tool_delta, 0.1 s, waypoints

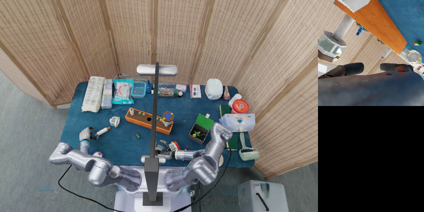R 30 1209 455, -30 11 95, -74 60 -30, 28, tips -11 100 117, -23 130 134, -28 82 85, -45 82 78, -63 85 73. L -420 1302 548, 60 70 40, -55 -1 83, 40, tips -4 89 125, 14 128 148, 16 84 79, 34 89 74, 51 88 66. Camera 1331, 2 85 52, 100 -3 0

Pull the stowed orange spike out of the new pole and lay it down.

R500500500501500500504t500501499i500499500 L502500513500500500506t500500500i500500500
